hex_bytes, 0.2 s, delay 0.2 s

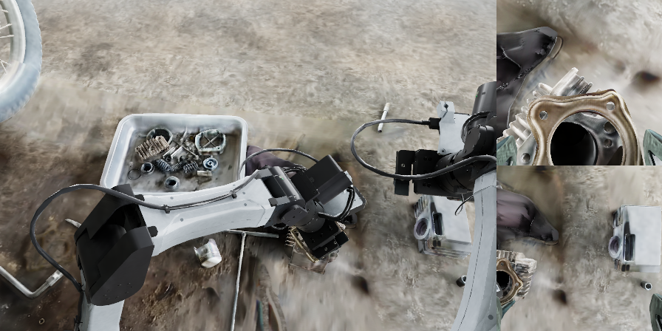R 297 526 343, 4 90 44, 99 1 -12, 98. L 155 701 346, 46 87 19, 42 -2 -91, 86. Camera 830, 0 81 58, 100 0 0

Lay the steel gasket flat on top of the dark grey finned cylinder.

8008008008008008000007ED80282680B7F68042B2
